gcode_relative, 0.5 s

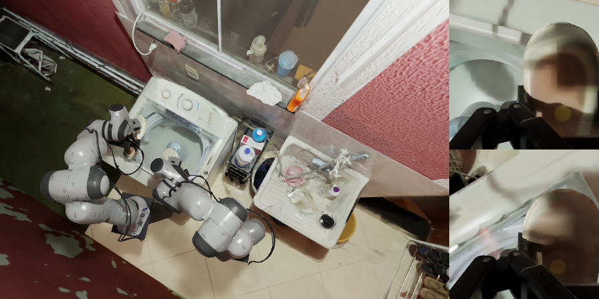R 212 59 414, -10 -20 -97, -65 75 -9, 61. L 334 394 417, -42 0 -91, 5 100 -2, 58. Camera 162 -201 1899, 19 4 -98, 21 -98 0

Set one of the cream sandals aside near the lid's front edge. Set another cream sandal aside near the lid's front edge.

T1 G91 G1 X-32.2 Y-0.4 Z-3.8 A-0.9 B0.6 C10.4 S21.3
T2 G91 G1 X-29.6 Y4.6 Z-3.1 A-2.0 B0.8 C20.8 S17.5
